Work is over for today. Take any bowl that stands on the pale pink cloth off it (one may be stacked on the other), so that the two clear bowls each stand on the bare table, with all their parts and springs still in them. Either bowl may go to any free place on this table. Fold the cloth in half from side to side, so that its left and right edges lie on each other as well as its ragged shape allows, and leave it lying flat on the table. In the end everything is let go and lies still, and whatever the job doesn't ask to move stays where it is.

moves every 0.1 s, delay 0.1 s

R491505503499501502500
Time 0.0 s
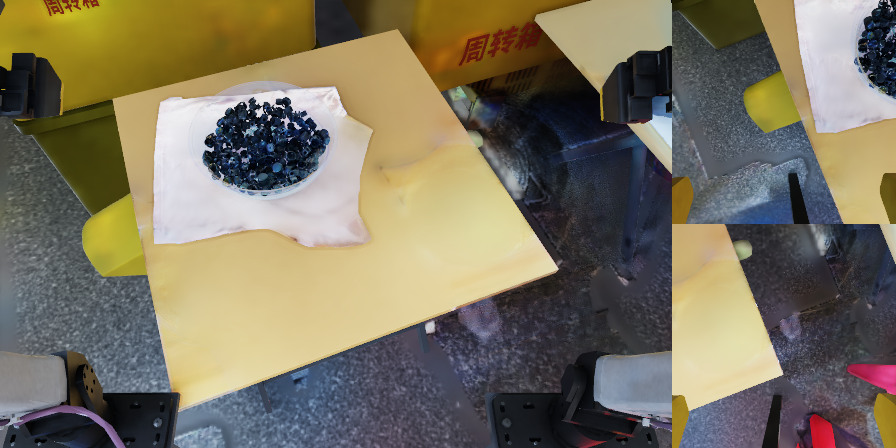C559 R585601345500589545600500500093 L407600347501590544600499499093

R482510505498502504500
R471517508497504507491
R465521511497506508491
R464521513497508509495
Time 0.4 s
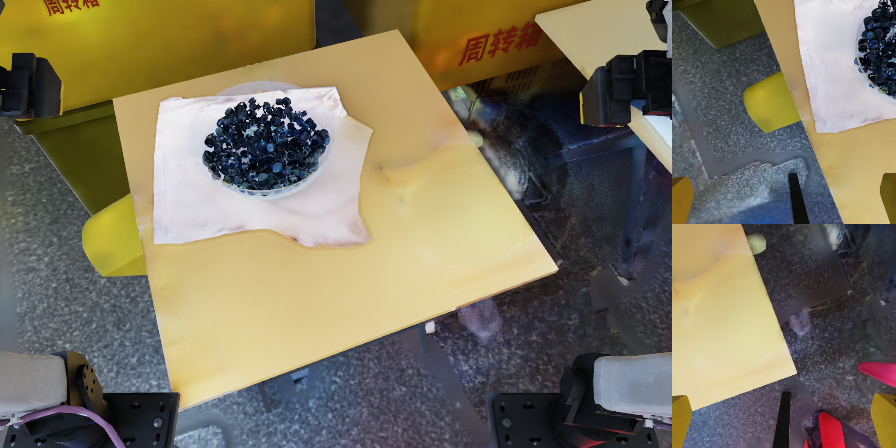C559 R578605346495591542600504502088 L407600347501590544600499499093

R464520515497510509493
R465521516497511509493
R464522516497511509500
R477516512498510507500
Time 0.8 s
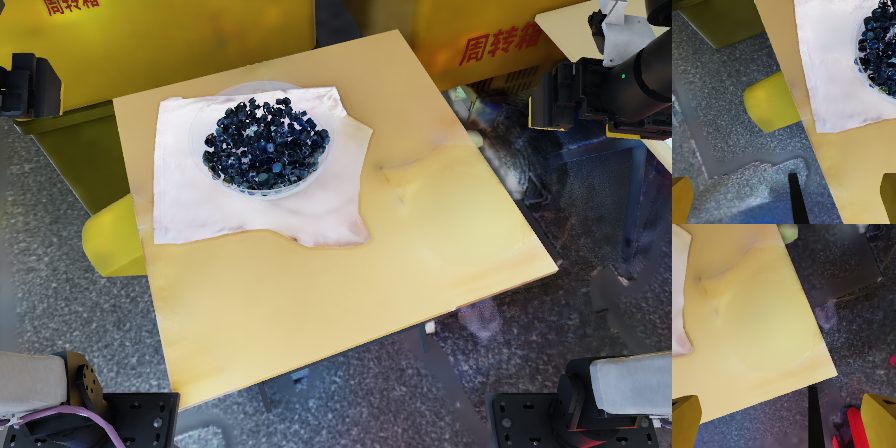C559 R565612349489592538599513497079 L407600347501590544600499499093

R476514513499510507493
R473516514498510508493
R463521514497508509500
R473517512497507507500
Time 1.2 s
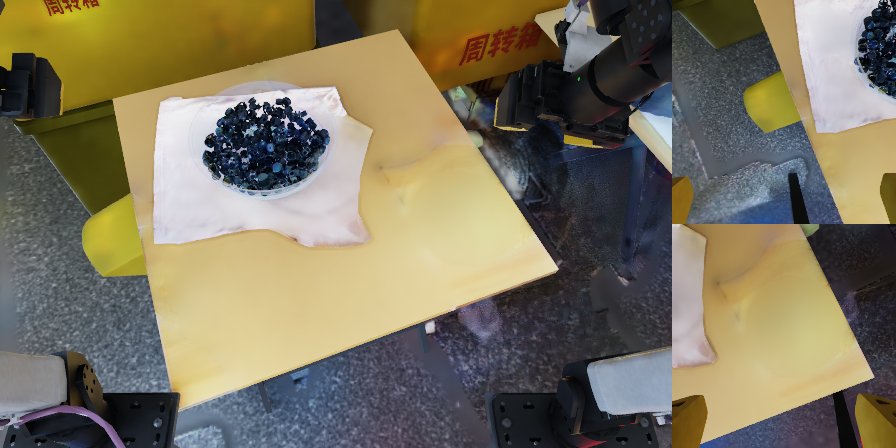C559 R556617352485592536598519491073 L407600347501590544600499499093

R472516512498508508493
R469516512498508509493
R461521513497507510495
R470517511497506508500
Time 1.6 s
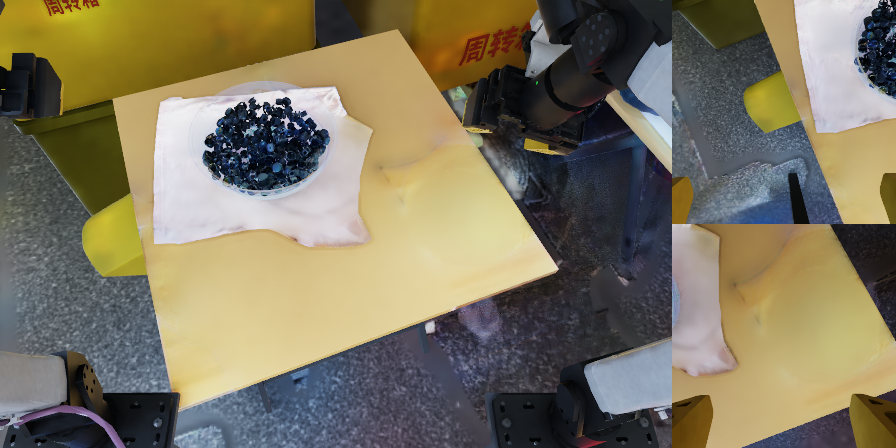C559 R548623355482592534596525485067 L407600347501590544600499499093

R469517511497507509493
R466516511497507510493
R458521511496506511500
R467517508496505509500
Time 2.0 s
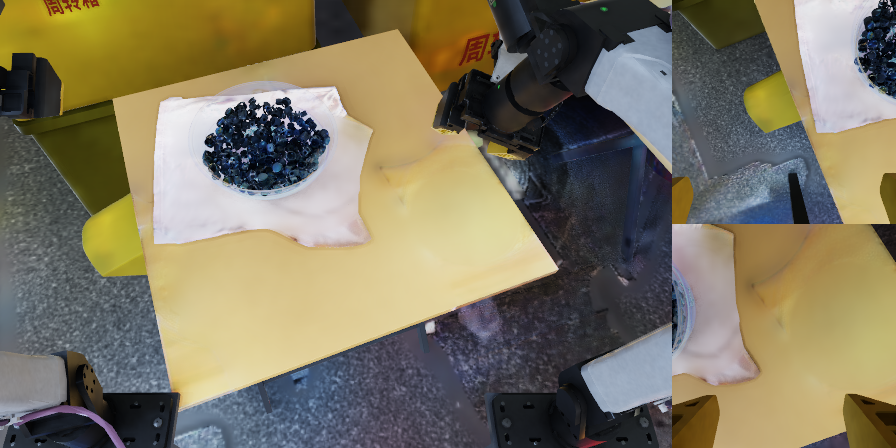C559 R539628358478592533593530479060 L407600347501590544600499499093

R467517509496506510493
R464516510496506511493
R457521511495506512500
R466518507496504510500
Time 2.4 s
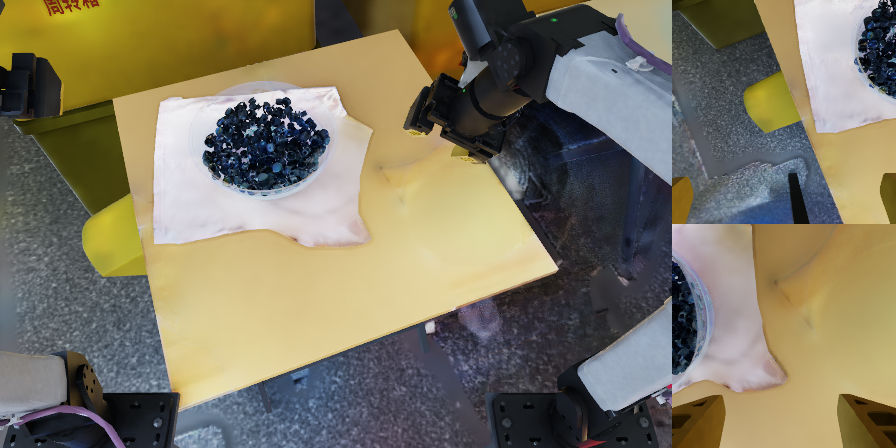C559 R529634361473591531590535474054 L407600347501590544600499499093

R466517508496505510493
R464517509496506511493
R456521511495506512500
R464516508496504510500
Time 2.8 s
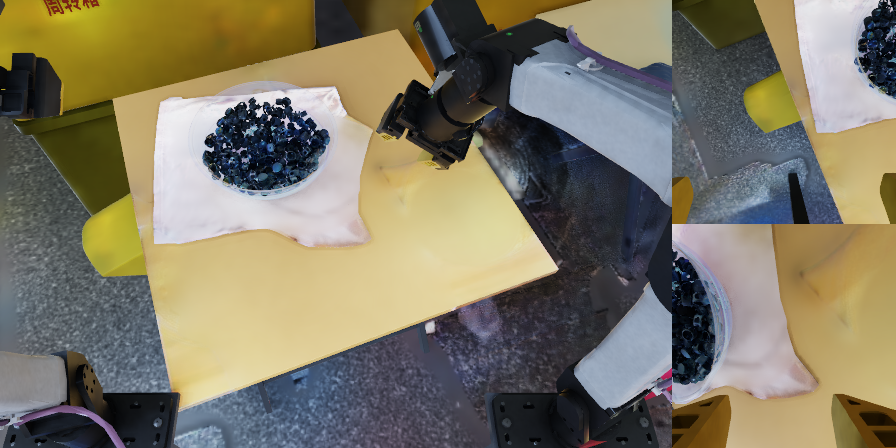C559 R520640363468590529586541469048 L407600347501590544600499499093

R466513508497504510493
R467509509498504510493
R466511509497504510500
R467511508497503509500
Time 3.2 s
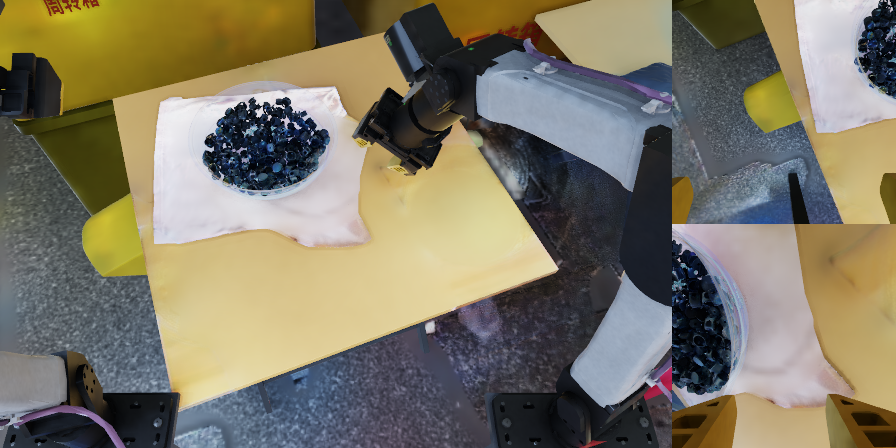C559 R511646365463589527582545464042 L407600347501590544600499499093

R471506508498503509500
R478498507499502508500
R479496507500502507500
R480496507500501507500
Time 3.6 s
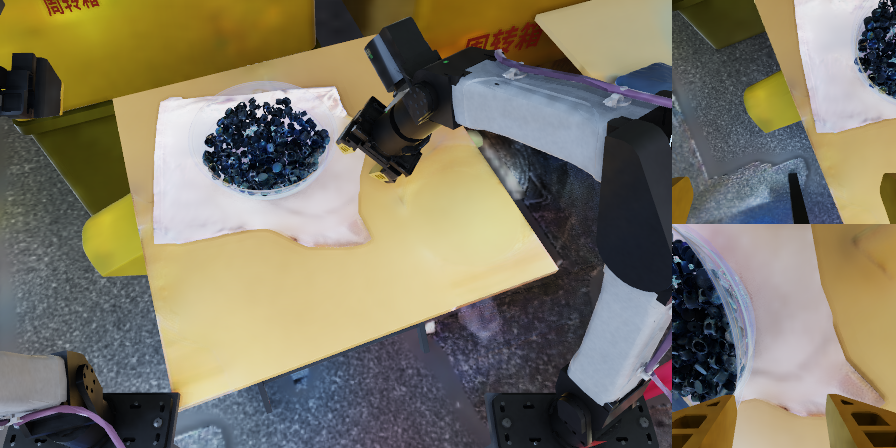C559 R506650366460588526579547460042 L407600347501590544600499499093

R479498507500501506500
R480498506500501506500
R480498506500501506500
R480497506500500506500
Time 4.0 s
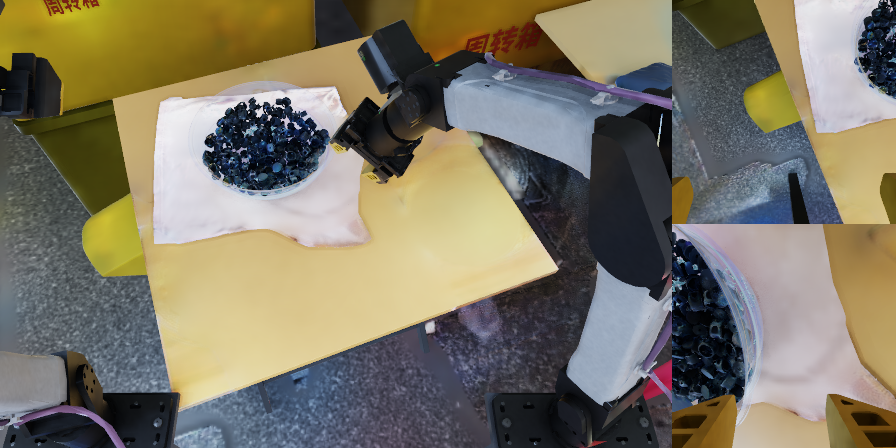C559 R503652367459587526577549458042 L407600347501590544600499499093

R481497506500500506500
R484496505500500505500
R487494504500500504500
R488493503500499504500
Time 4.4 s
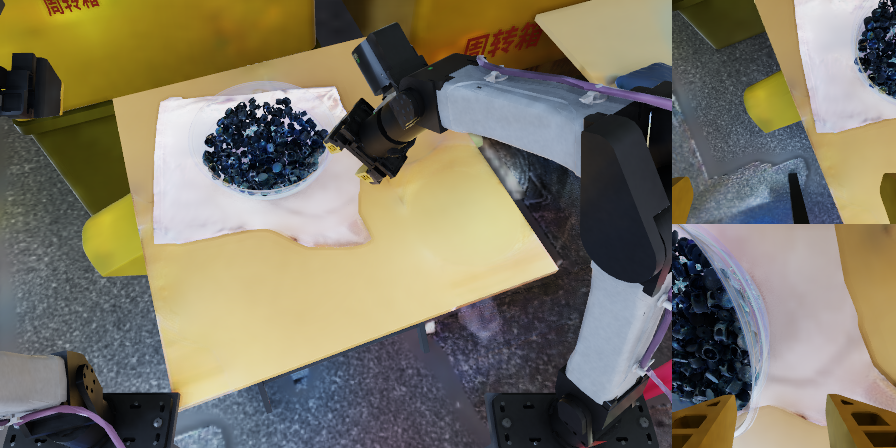C559 R501653368458587526575550457042 L407600347501590544600499499093

R488494503500499504500
R489495502500499504500
R491496501500499503500
R494497501
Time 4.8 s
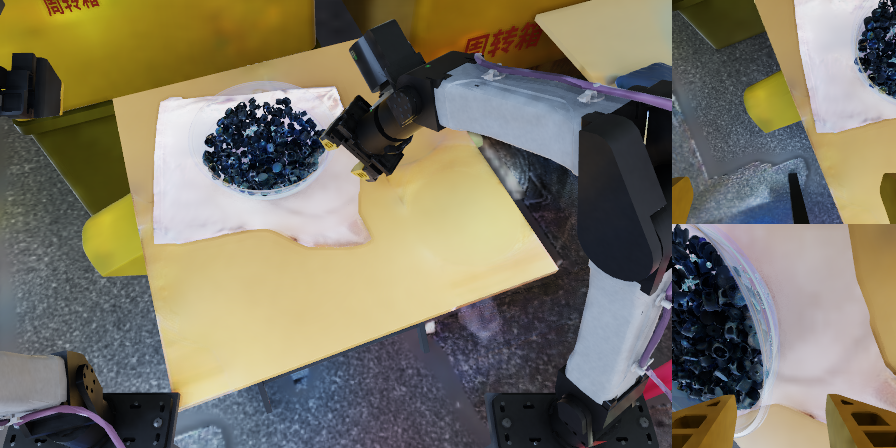C559 R500652368456586526574551457042 L407600347501590544600499499093

R497498501
hold
hold
hold
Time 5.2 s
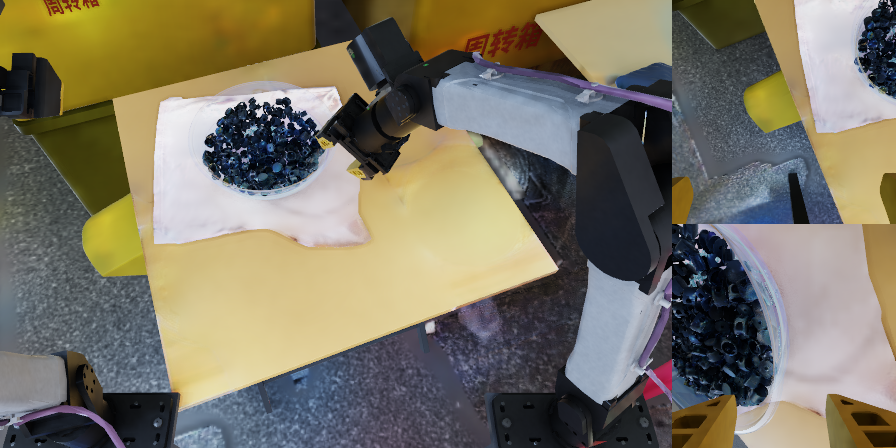C559 R498651369454585526574553458042 L407600347501590544600499499093

hold
R495509502
R490516504
R491516504
R491515505
R492510507
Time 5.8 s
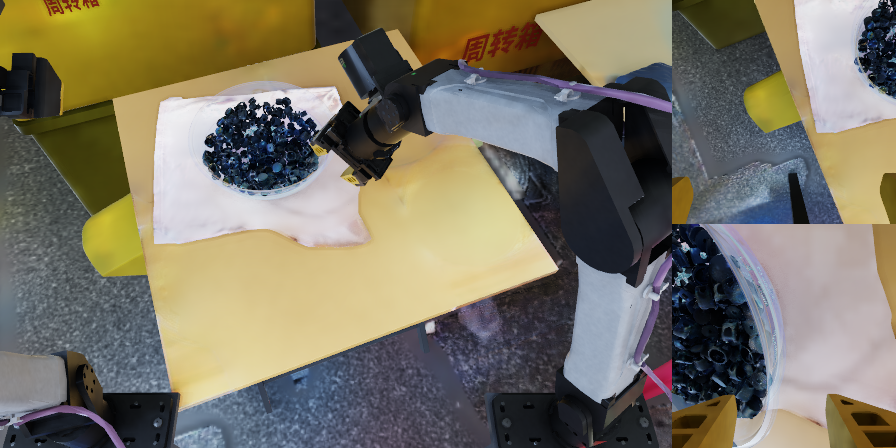C559 R496656369454586524574552457042 L407600347501590544600499499093

R493509507
R495507506
R496506505
R496505505
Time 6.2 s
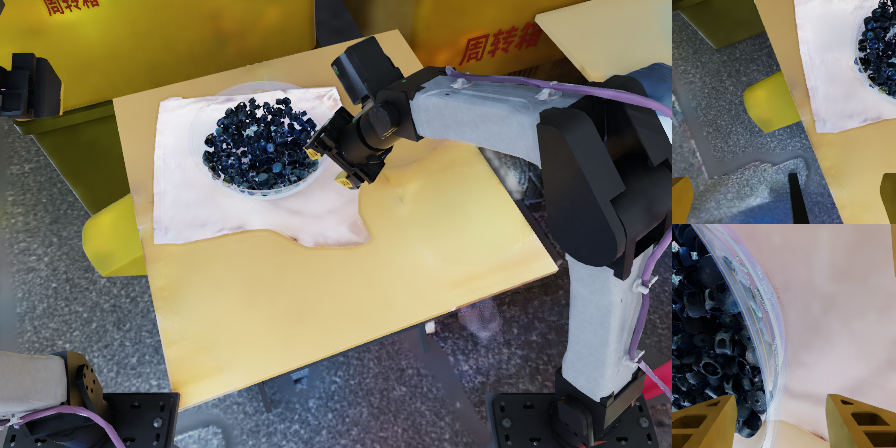C559 R494659370454585524574552458042 L407600347501590544600499499093

R496506505
R496506505
R497506505
R498506505
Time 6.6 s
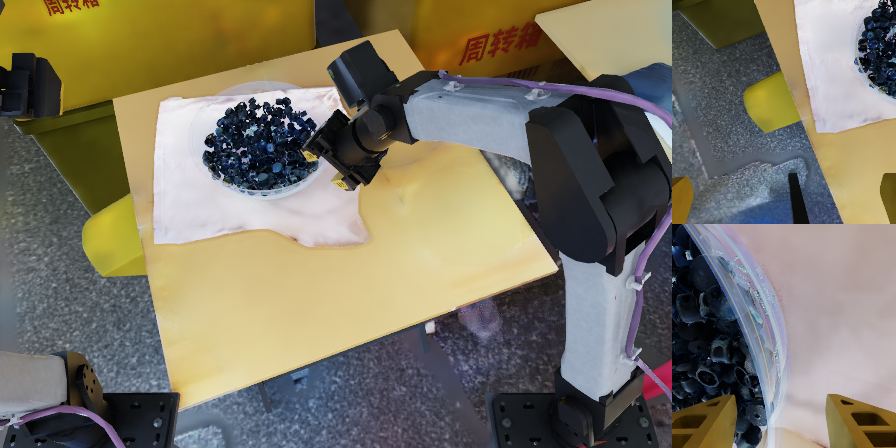C559 R492661371453585524574553458042 L407600347501590544600499499093

R499504504
R500502504
R501500503
R501500503
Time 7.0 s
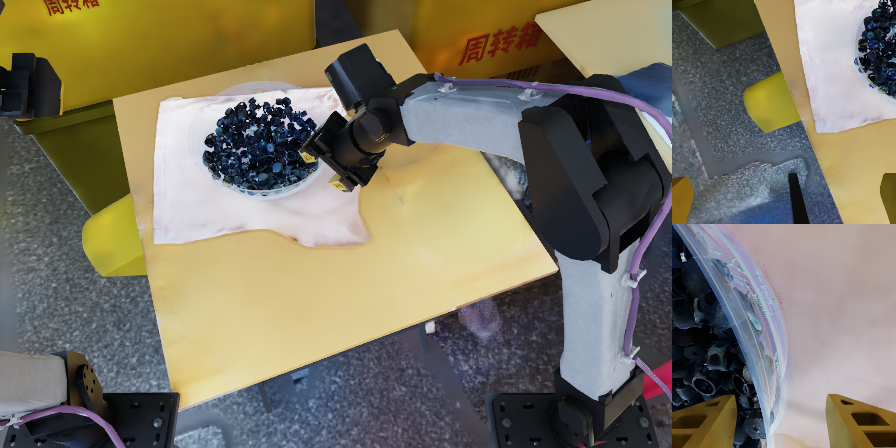C559 R491662371453585524574553458042 L407600347501590544600499499093

R501500502
R501500502
R501500502
R502500502
R502501502
R502501501
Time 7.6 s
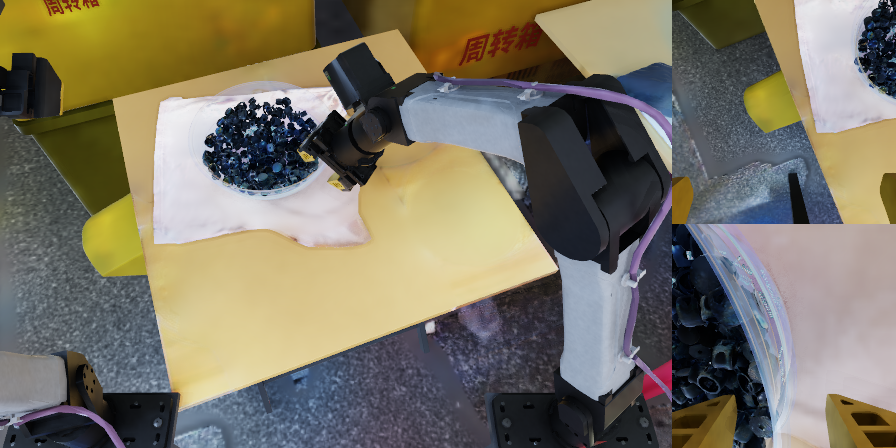C559 R491662371453585525574553458042 L407600347501590544600499499093

R502501501
R502501501
hold
hold
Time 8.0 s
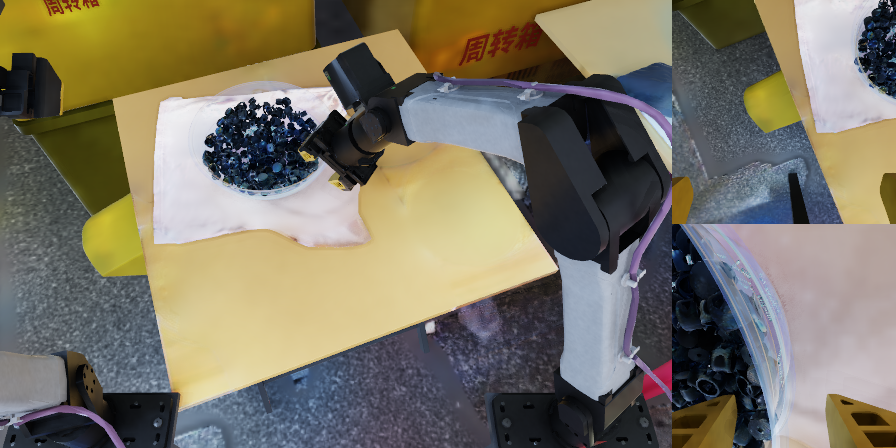C559 R491662372454585526574553458042 L407600347501590544600499499093

R501501500500500500466
R501501500500500500466
R501501500500500500483
R502502499
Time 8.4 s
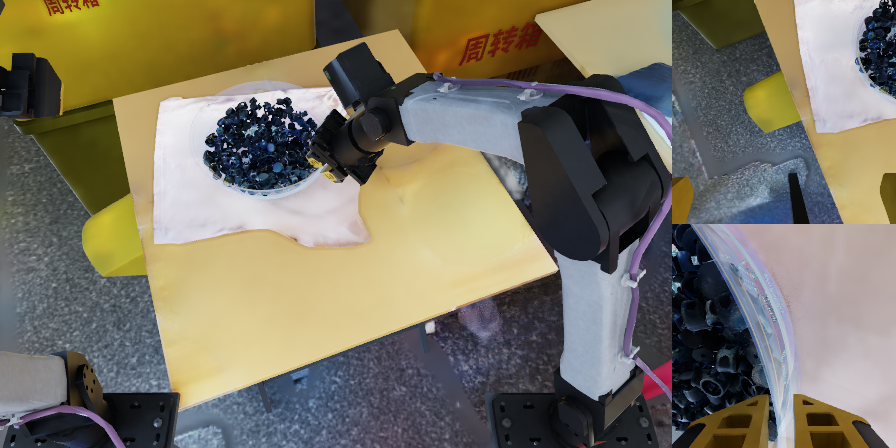C559 R491662372453585526574553458008 L407600347501590544600499499093

R501501499
R501501499
R501501499499500499493
R502501499499500499493
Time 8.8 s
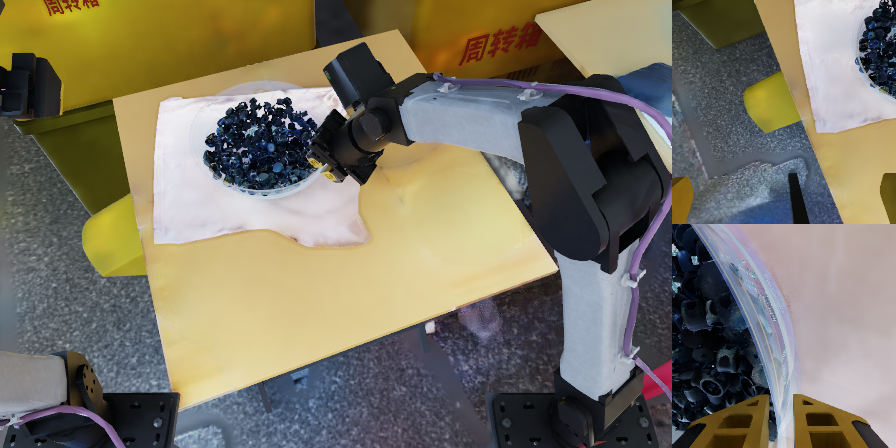C559 R491662372453585526574553458008 L407600347501590544600499499093

R501501499499500499494
R501501499
R501501499
R502495499
R501488499
R501477499
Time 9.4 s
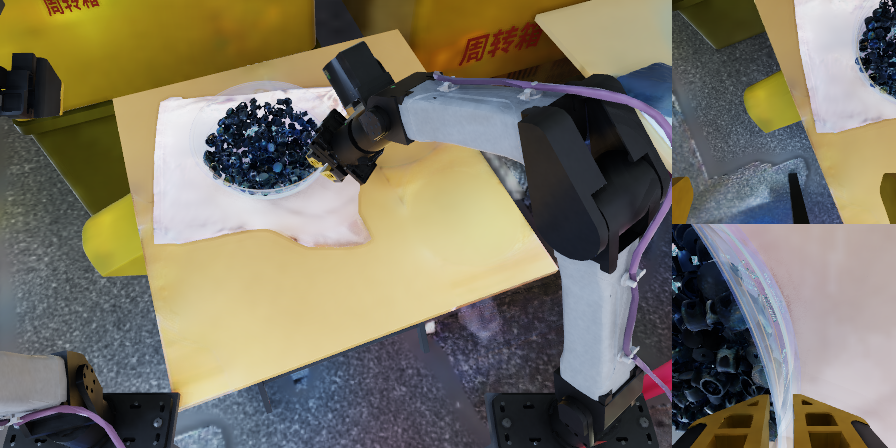C559 R491662372454585525574553458007 L407600347501590544600499499093

R500467500
R499462501
R496459503503500504494
R495464503504499505494
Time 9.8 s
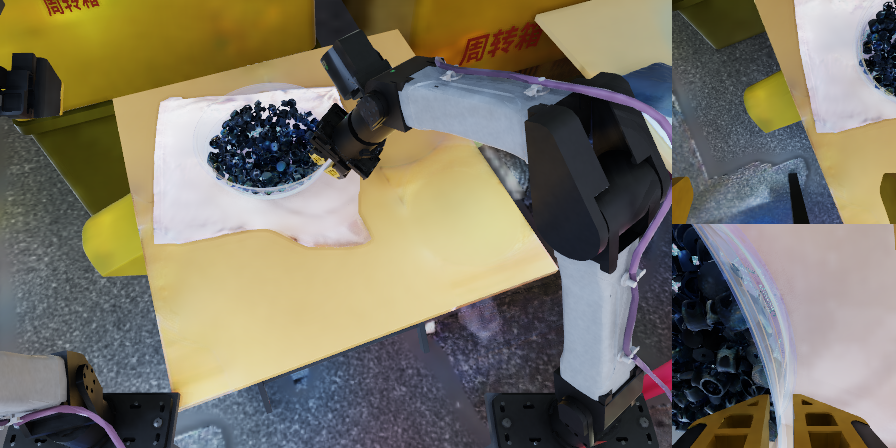C559 R493658371458588522576547455007 L407600347501590544600499499093

R494468504505499506494
R493470504506499506494
R493470505506499506494
R492470507507499507494
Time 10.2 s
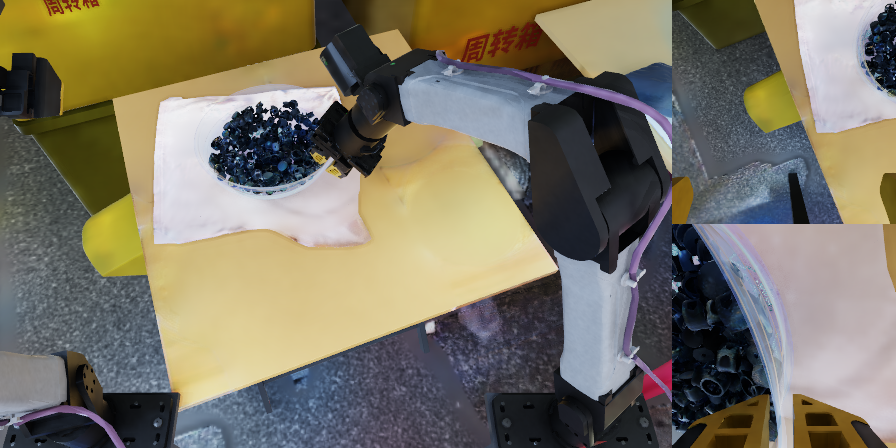C559 R493658370460589520577545454007 L407600347501590544600499499093

R492469508507499507494
R492471507507499507494
R492473506507500506494
R493478505506500506494
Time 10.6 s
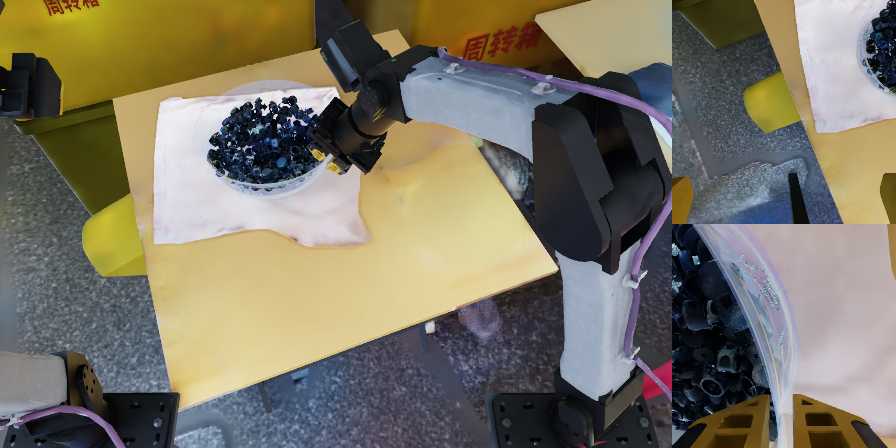C559 R493655370458588522576547455007 L407600347501590544600499499093

R494486505504500504494
R496496504502500502494
R498502501
R499505500
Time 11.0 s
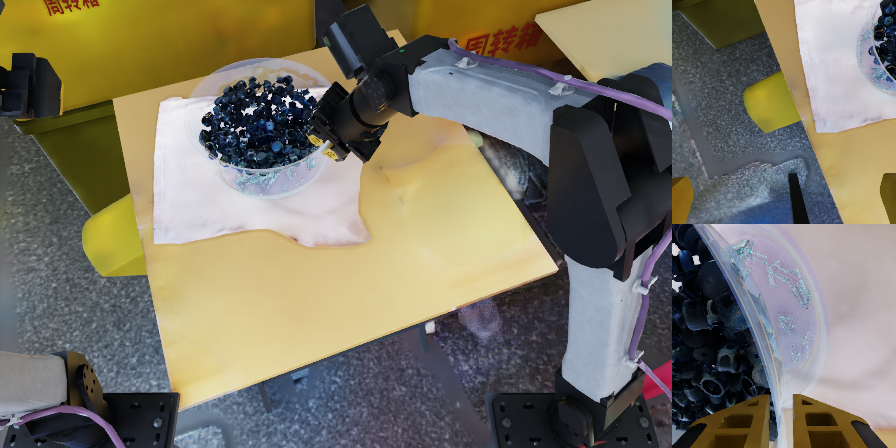C559 R492649372455585526574552458007 L407600347501590544600499499093

R500505499
R500505499
R500505499
R500505499
R500505499
R500505499
R500505499
R500505499
R509505495
R518506491
R531506485
R542501480
R543491482
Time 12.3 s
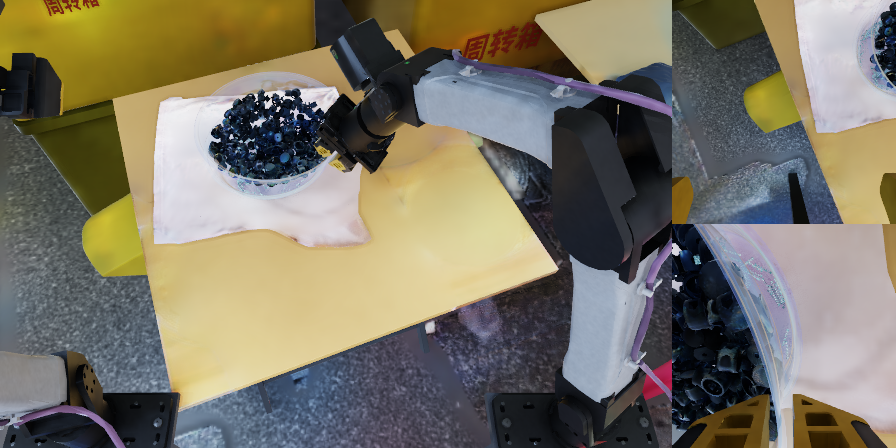C559 R497654369457587524574549455007 L407600347501590544600499499093

R540486483504497503494
R538488482504496503494
R540493479503495502494
R528497483502495501494
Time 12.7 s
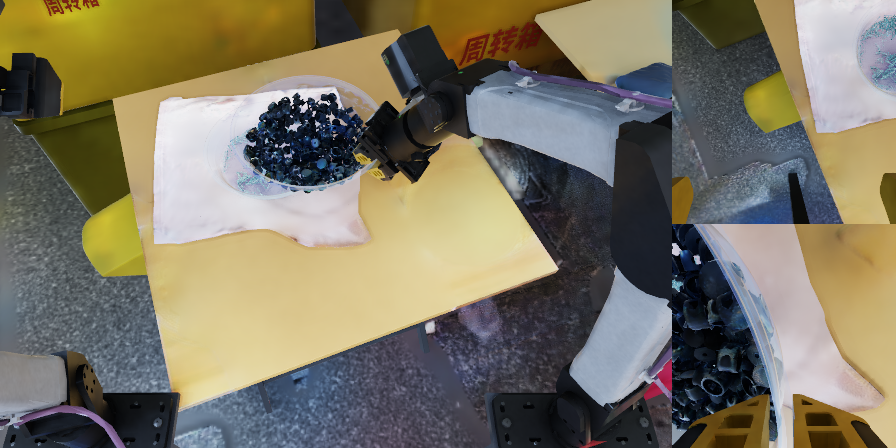C559 R510651365456586526572551454007 L407600347501590544600499499093

R528498482502495500494
R530499480502495500494
R538500474501495500494
R530498480501496500494
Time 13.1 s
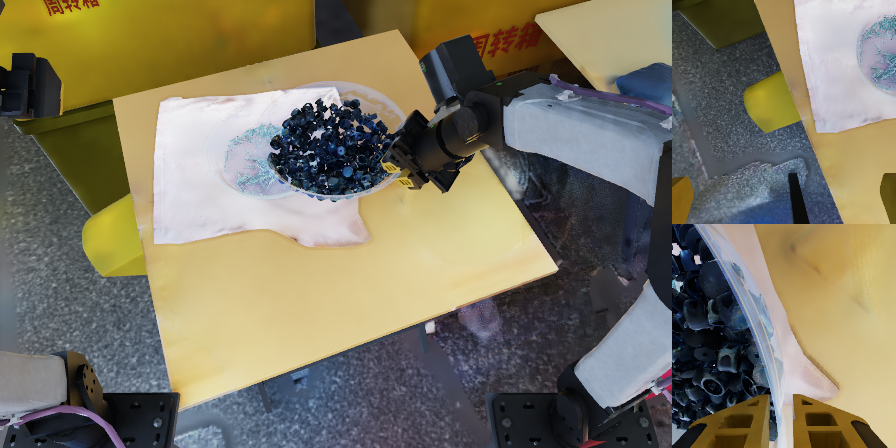C559 R520651361455585527572552454007 L407600347501590544600499499093

R530498480500495500494 L504506503499500499495
R532502475499494500494 L507512507497499497495
R539505468497494500494 L509518510496498496500
R530505472497495499494 L508515510497498496500
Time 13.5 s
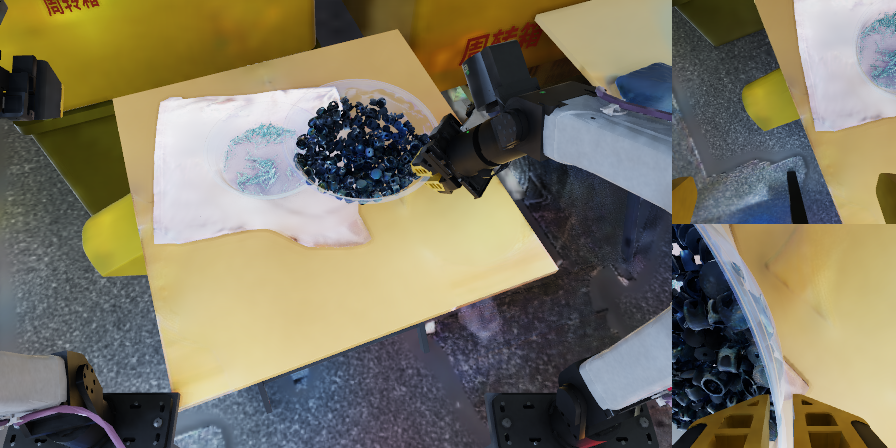C559 R531650359455584530571554456007 L408602347502590543600498499089

R527505472497494500494 L511521516497497495490
R527506469496493500494 L515527520496496493490
R535508464495494500494 L521534525494496491495
R529506469495495500494 L517528522496496492500
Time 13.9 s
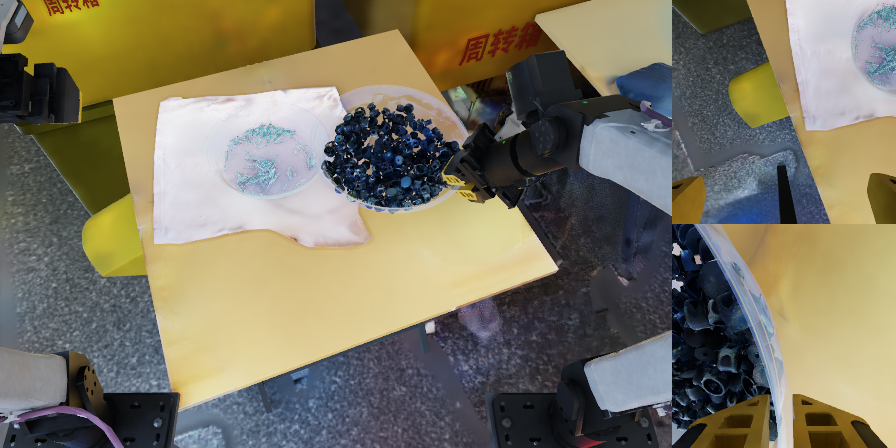C559 R541650355455584531572554456007 L411609350505593537600494501080

R526506467495494500494 L518527522496496491490
R526507466495493501494 L520527523497496490490
R531508461494493502494 L525533525495496489494
R525508465494493502494 L522529521496497490500
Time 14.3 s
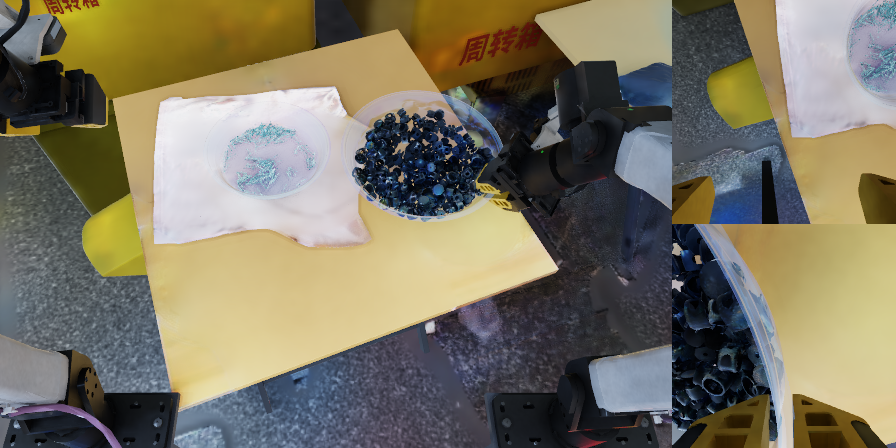C559 R553650351457584532572554456007 L415618356510595531599488505071

R521508464494492502494 L522528521496496490490
R520509462494492503494 L523528522496496489490
R525509459494492504494 L526534524494496488494
R519508463494493504494 L523530519494497489500
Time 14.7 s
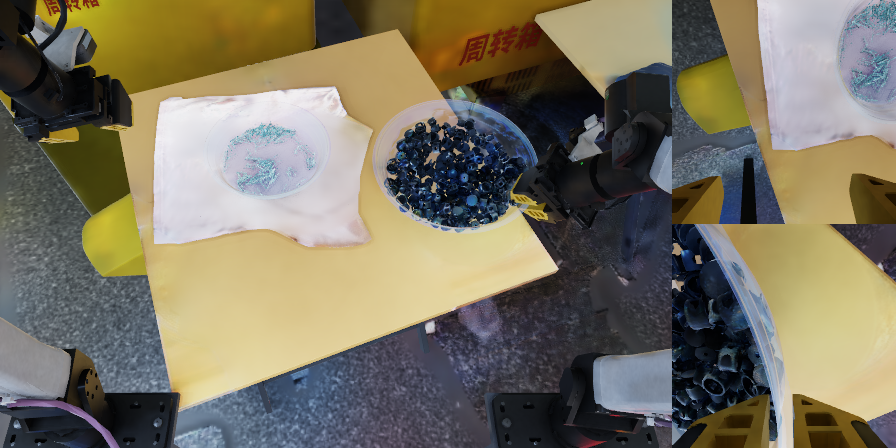C559 R564650347458585532572553456007 L420628362516595526598481509061

R509514466494492505494 L523530519494497489490
R501520467494491506494 L524529520495496489490
R500526467493492507494 L528535522494496488495
R499523471493494507494 L524530517494497490500
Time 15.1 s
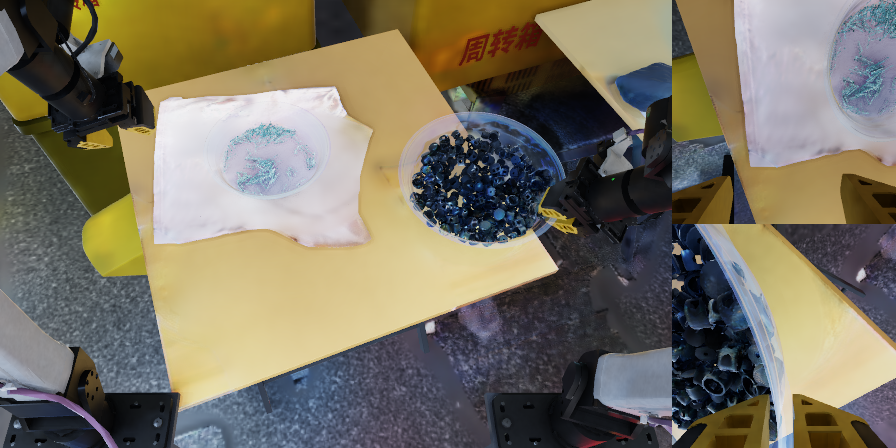C559 R573653343459585532574552457007 L425637368522595520596475514052

R493525477494494507494 L524530517494497489490
R488526481494494507494 L524529517494497489490
R486527483495495507494 L525529518494497489494
R486524485495496507494 L524526517494497489500
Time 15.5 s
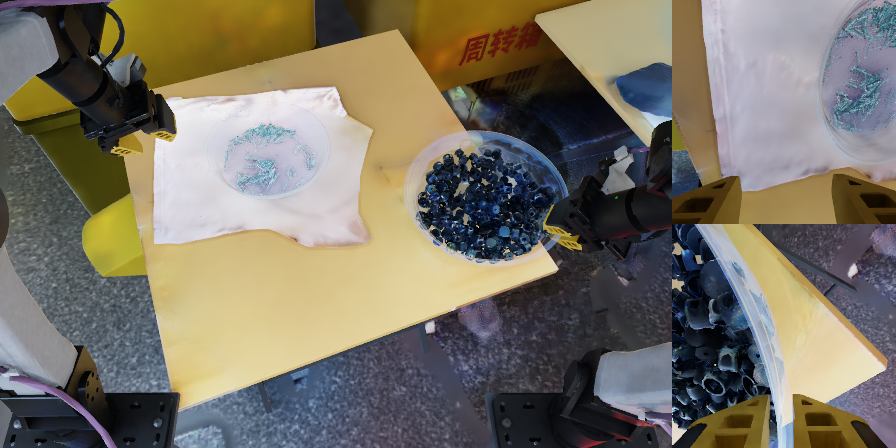C559 R575659340459586530575551458007 L430648373529595514593469519042

R487518486496497507494 L519514514497498491500
R487517486495497507494 L517508514499498492495
R487517485495497507494 L516505514500499493495
R486519484494497508494 L516506513499499493500
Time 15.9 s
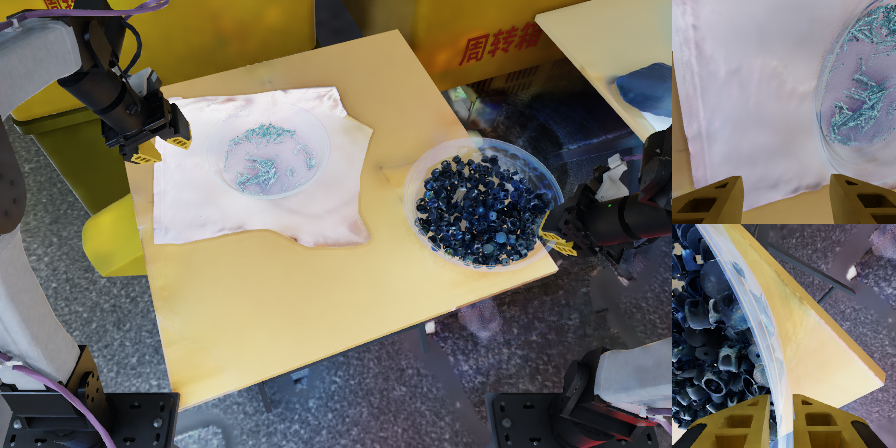C559 R575663341459586531575551458007 L434654375534594510591465523039

R486518483494497508494 L515508511498499494500
R486516483494497508494 L514507510498499494500
R486514483494497507494 L513505509499499494500
R484513483494497507494 L512502508499500495500
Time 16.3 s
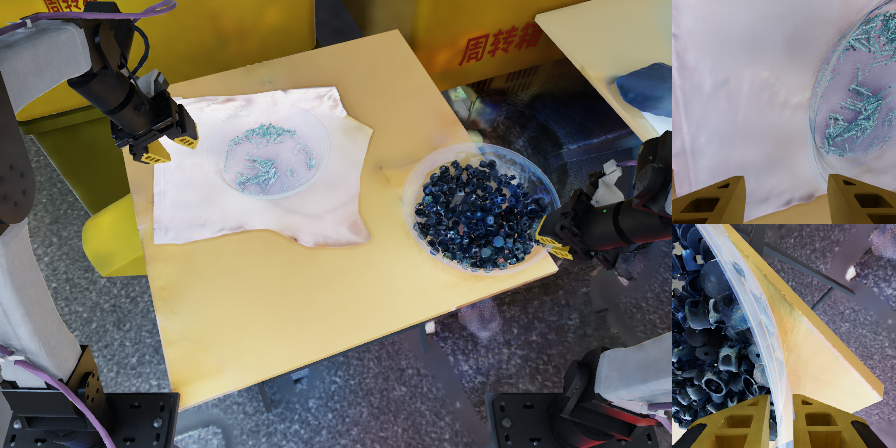C559 R575666341459586531575551458007 L436657377536593509590463524038

R483513483494497508494 L510500506500500495500
R481512483493497508494 L510499505500500496500
R481512483493497508494 L509499504499500496500
R482510482493498508536 L509499503499500496500
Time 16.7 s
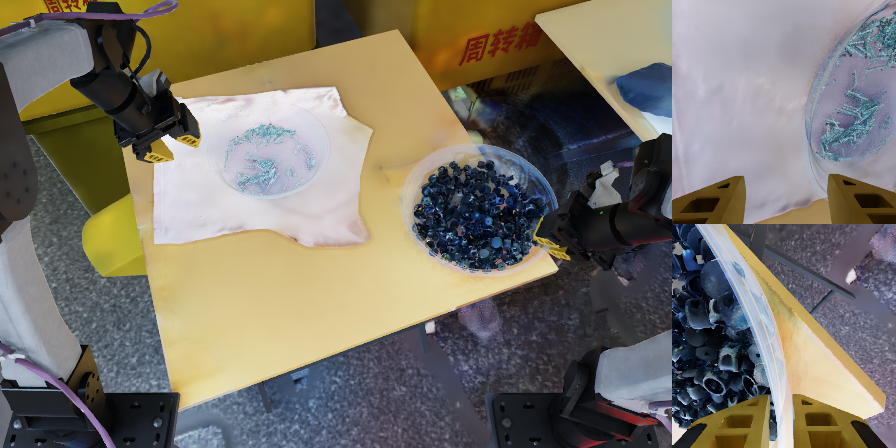C559 R575668342459586532576551460007 L436658378537592509589462525038

R483509481492499508536 L509499503499501496500
R485510479491499507525 L507500502499501497500
R486511477490499506500 L505500500
R487512476489499506500 L502500499
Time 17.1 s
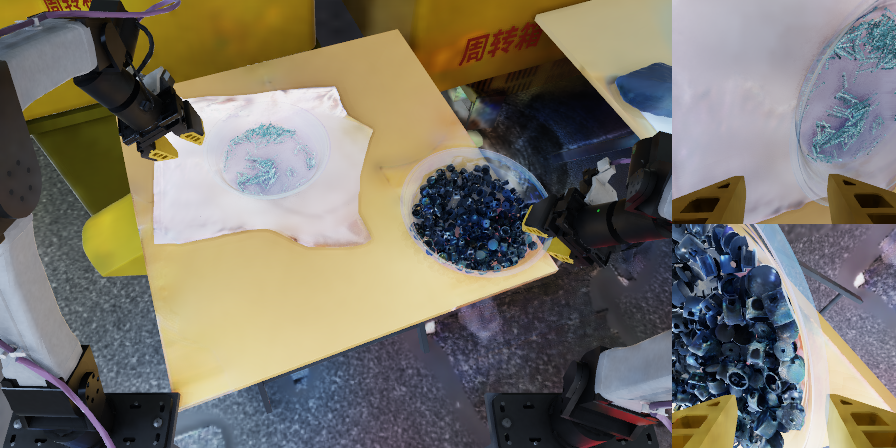C559 R573667343457584533575554462042 L438658379539591509588460524038

R489511478490499505500
R492508483492499504500
R495505487493500503500
R497503491495500501500
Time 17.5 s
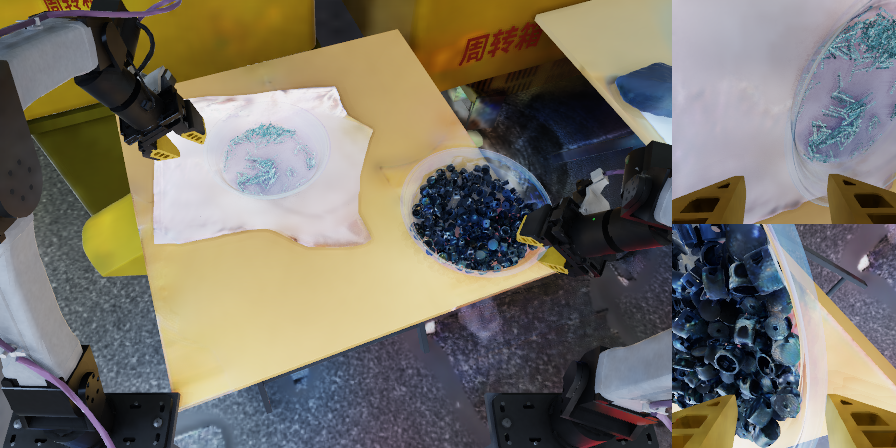C559 R571669339454584529573554459042 L439657380540591509588459524038

R498501495
R500501498
hold
hold
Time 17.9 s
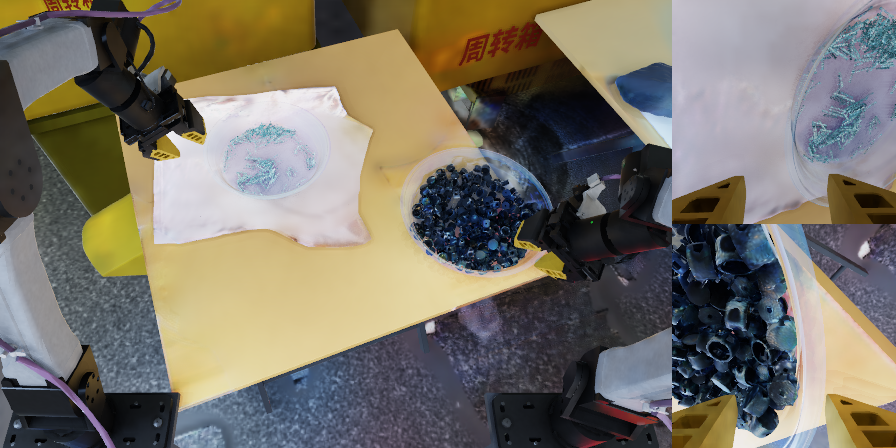C559 R570670338453584526573554458042 L439657380540591509588459524038

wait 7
R503490500503500500500 L504506499
R504480500506500500500 L509512499
R505465499509500500500 L511518500
R506452501514499500500 L512523499
R504449502515497500500 L508524500
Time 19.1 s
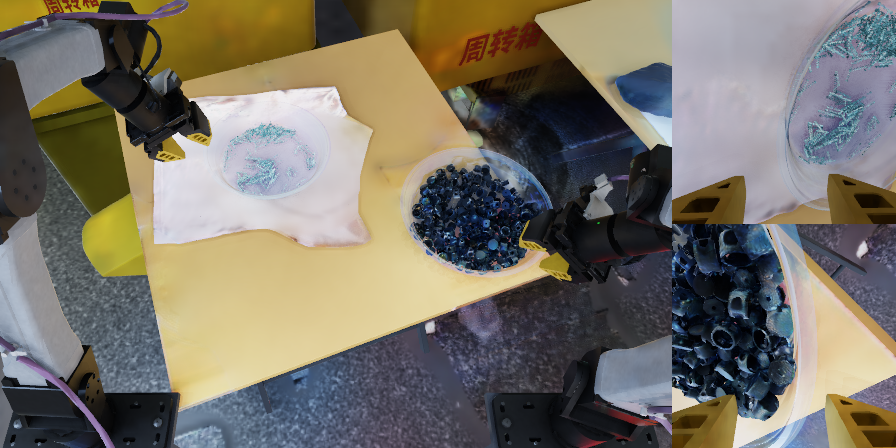C559 R571666336454584528572554457042 L441659380540591508588459524038

R503446504515495499500 L506522501
R502445504514494498500 L505519502
R503446503514494498500 L505518502
R504445505513492493512 L504517501
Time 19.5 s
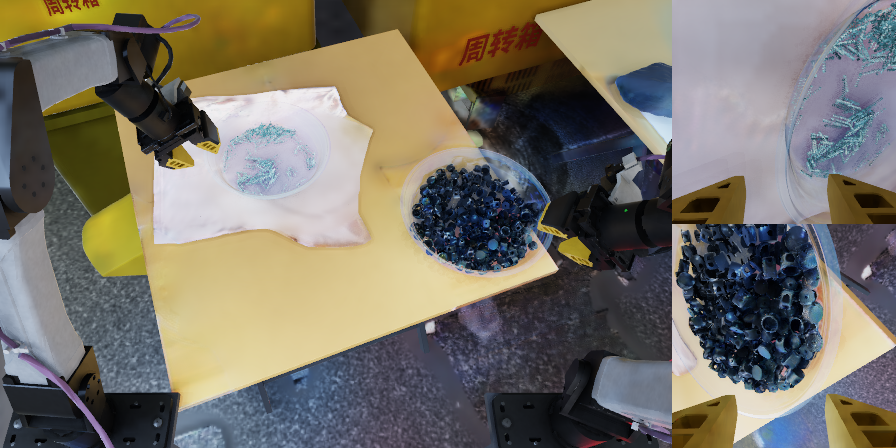C559 R574653337456582537574557463042 L443664380541591508588459524038

R505446505511490488512 L504516500
R504454505509490487507 L502513499
R507456505507490483510 L501511499
R508456503506489480510 L500509499
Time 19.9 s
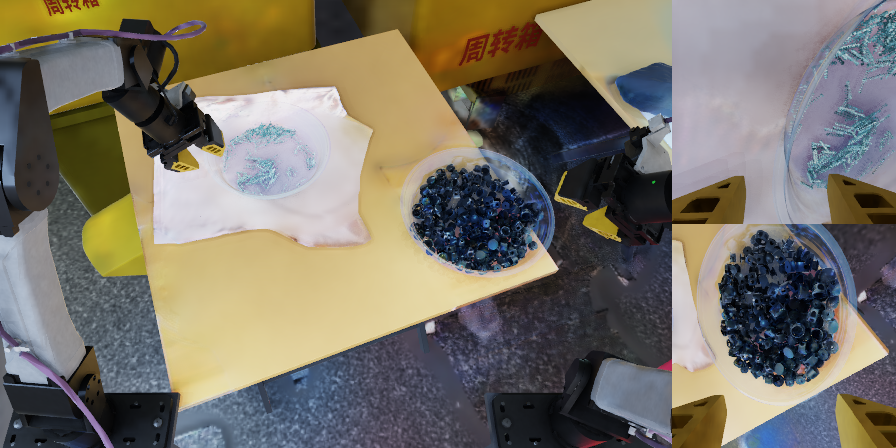C559 R576639339460582541580553472055 L444666380541591508588458524038

R508463503505491482506 L500509498
R510462504506491481510 L500509498
R511462503504491479510 L500508498
R510466504504492482505 L500507498
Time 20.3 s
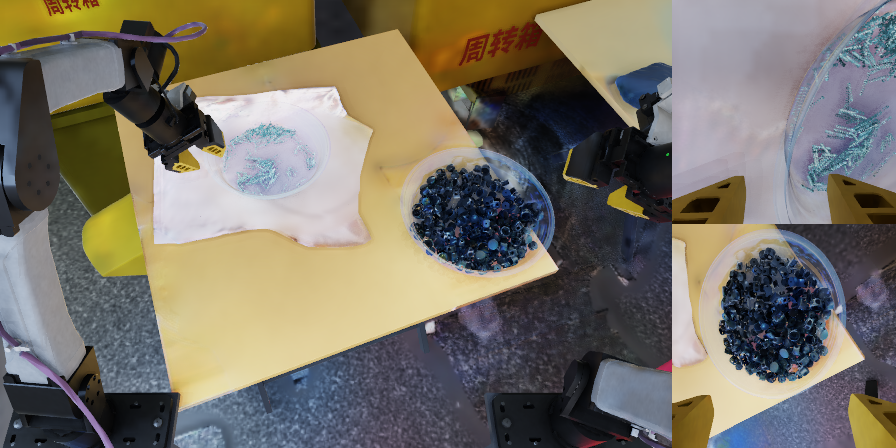C559 R577629340470586541589541480069 L444667380541591508588458524038

R512463506505491480510 L499504499
R513465504503492480510 L499503500
R511467505504492482506
R511468505505492482510
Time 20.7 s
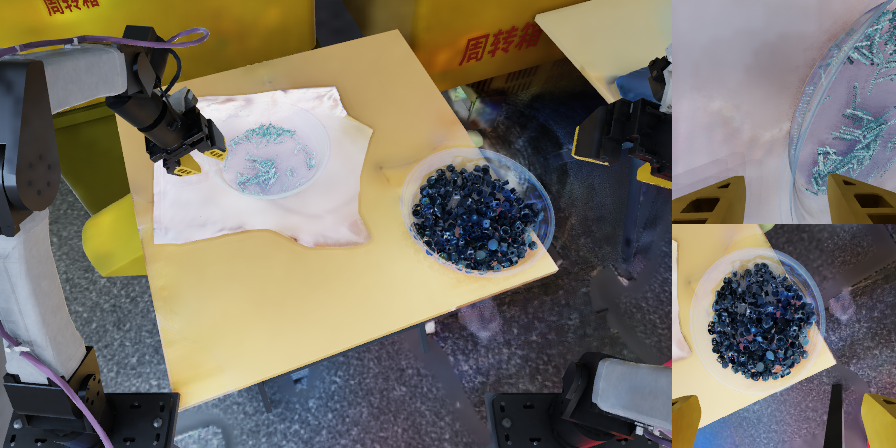C559 R580618342481589541596527487080 L445668380541591509588459524038

R510473503504493484509
R509473504503493485505
R509475504504494486500
R508478503504495488500
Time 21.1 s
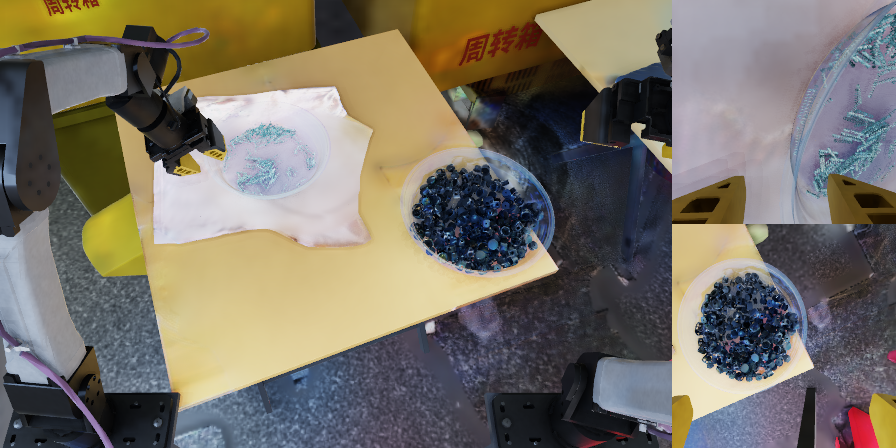C559 R581611343489590542599515493088 L444668380540591509588459524038

R506483502504496490500
R506483503504496491505
R505483505504496491505
R505481506505496491500
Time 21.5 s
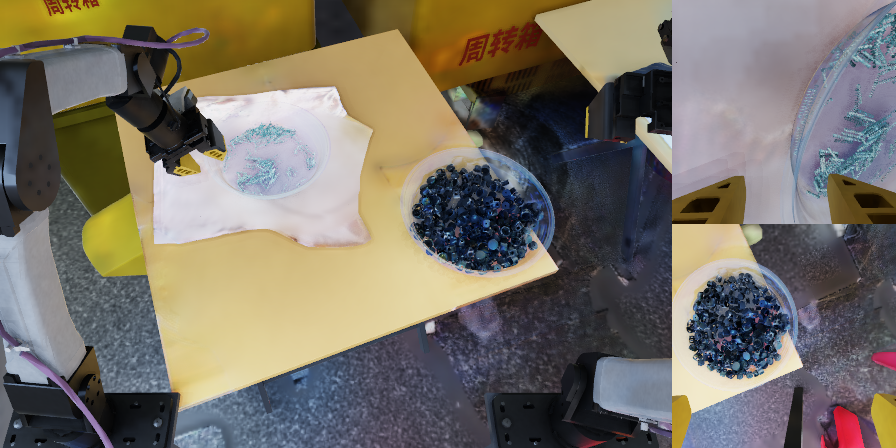C559 R582609343493591541599510495091 L444668380540591509588459524038

R505480506505496491500
R506480505505496491500
R505483504505496493500
R504487503505497494500
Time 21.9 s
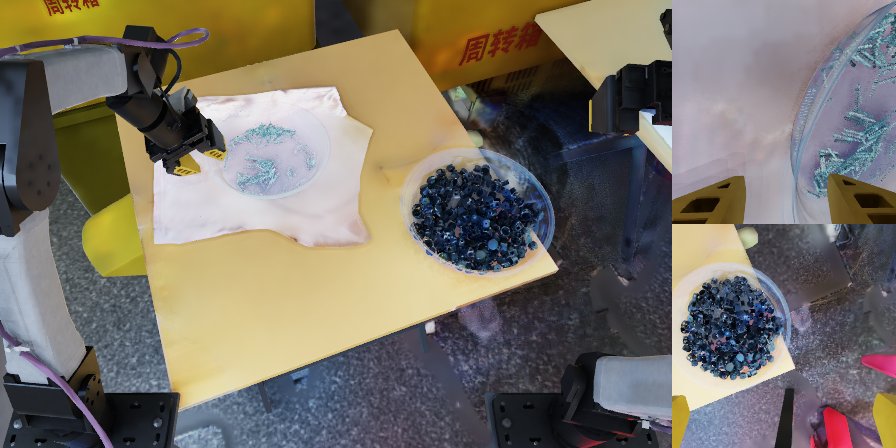C559 R583606344496591542600505497092 L444668380540591509588459524038

R503489503504497495500
R503489504504498495500
R503488504505498495500
R503488504505498496500
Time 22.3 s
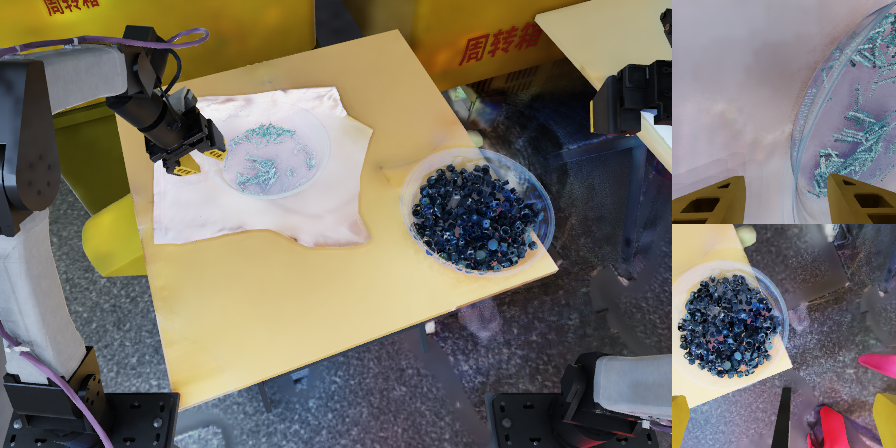C559 R583606344497591541600504498092 L444668380540591509588459524038

R503489504505498496500
R502492503504498497500
R501495503503499498500
R500496502
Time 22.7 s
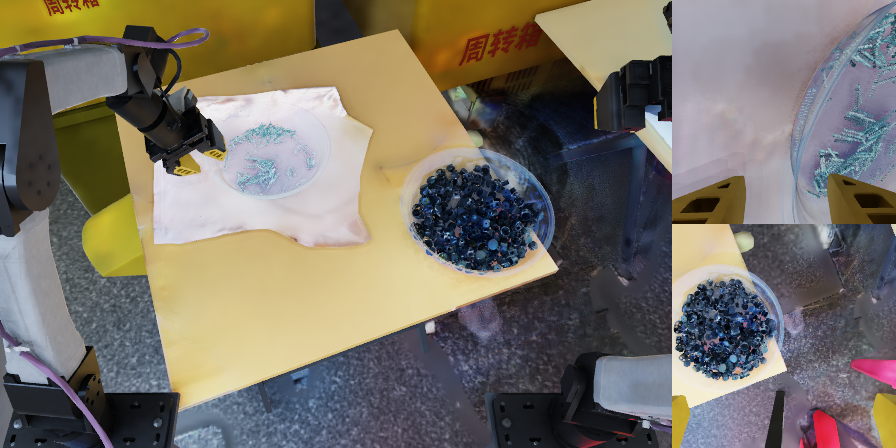C559 R584604344499590543600501500092 L444668380540591509588459524038

R500496502
R500496502
R500496502
R500497501
